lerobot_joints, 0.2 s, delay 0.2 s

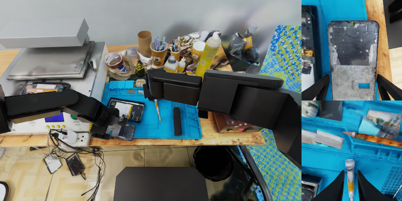R joints -51 4 85 -71 -70 -58 66, 551 23 22, 6 1 -100, 15 -99 0, 22. L joints 53 -50 -95 97 33 -39 -37, 408 201 18, -5 -25 -97, -98 20 0, 76. Torso joints 59. Base. Camera 221 24 561, 51 4 -86, 1 -100 -4
{"right_j1.pos": -51.3, "right_j2.pos": 3.9, "right_j3.pos": 85.3, "right_j4.pos": -70.8, "right_j5.pos": -70.0, "right_j6.pos": -58.4, "right_j7.pos": 66.1, "right_grip.pos": 22, "left_j1.pos": 52.5, "left_j2.pos": -49.7, "left_j3.pos": -94.9, "left_j4.pos": 96.6, "left_j5.pos": 32.8, "left_j6.pos": -38.6, "left_j7.pos": -37.1, "left_grip.pos": 76, "t1.pos": 58.7, "forward.pos": 0.0, "left.pos": 0.0, "turn_left.pos": 0.0}

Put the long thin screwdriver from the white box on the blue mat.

{"right_j1.pos": -51.3, "right_j2.pos": 3.9, "right_j3.pos": 85.3, "right_j4.pos": -71.9, "right_j5.pos": -70.0, "right_j6.pos": -59.8, "right_j7.pos": 67.7, "right_grip.pos": 22, "left_j1.pos": 52.6, "left_j2.pos": -49.8, "left_j3.pos": -94.6, "left_j4.pos": 97.5, "left_j5.pos": 34.4, "left_j6.pos": -38.9, "left_j7.pos": -38.6, "left_grip.pos": 85, "t1.pos": 58.7, "forward.pos": 0.0, "left.pos": 0.0, "turn_left.pos": 0.0}
